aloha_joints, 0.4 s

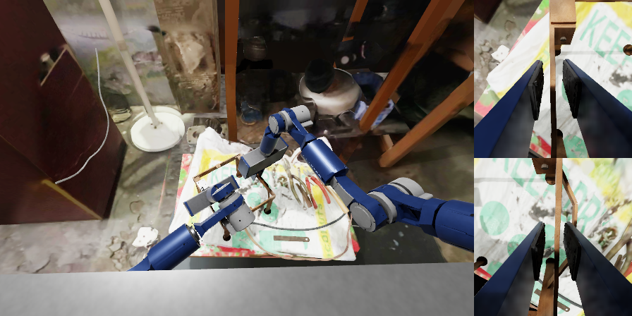R joints -49 104 70 -48 5 81 -9, 576 -75 131, 14 10 -98, 53 -85 -1, 19. L joints -93 -120 143 -73 45 96 -84, 490 108 130, 42 26 -87, 54 -84 1, 20. Torso joints 250. Base. Camera 119 1 831, 61 -1 -79, -2 -100 -1
[-1.630, -2.089, 2.500, -1.271, 0.778, 1.681, -1.466, 0.23, -0.854, 1.807, 1.229, -0.838, 0.090, 1.415, -0.153, 0.23, 0.250, 0.000, 0.000, 0.000]

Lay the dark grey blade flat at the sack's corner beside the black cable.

[-1.630, -2.091, 2.500, -1.273, 0.779, 1.684, -1.461, 0.37, -0.855, 1.808, 1.230, -0.848, 0.092, 1.425, -0.153, 0.37, 0.250, 0.000, 0.000, 0.000]
